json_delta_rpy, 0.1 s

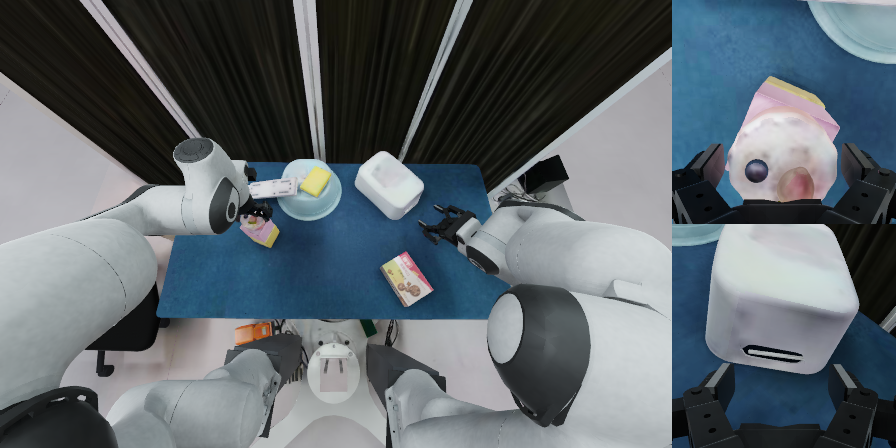R 548 -272 88, 66 52 -54, 72 -65 26, 64. L 442 295 167, 0 -1 -100, 11 -99 0, 80. Camera 191 11 858, 35 4 -93, 11 -99 0

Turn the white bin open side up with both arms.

{"right": {"position": {"x": -0.4, "y": 0.1, "z": 0.0}, "grip": 0.27}, "left": {"position": {"x": -0.2, "y": 0.0, "z": 7.9}, "grip": 1.00}}
